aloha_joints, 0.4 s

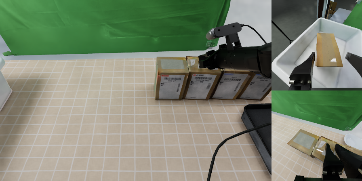R joints 0 95 -60 71 17 -80, 463 -218 174, 77 30 -56, 37 -93 1, 22. L joints 91 88 -67 -53 56 82, 152 660 235, 67 41 -62, 52 -86 0, 97. Camera 14 1 519, 67 2 -75, 0 -100 -2
[1.584, 1.531, -1.165, -0.930, 0.983, 1.440, 0.98, -0.003, 1.656, -1.056, 1.232, 0.294, -1.402, 0.22]

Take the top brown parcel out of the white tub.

[1.523, 1.571, -1.213, -0.846, 0.956, 1.351, 0.98, -0.003, 1.656, -1.056, 1.232, 0.294, -1.402, 0.22]
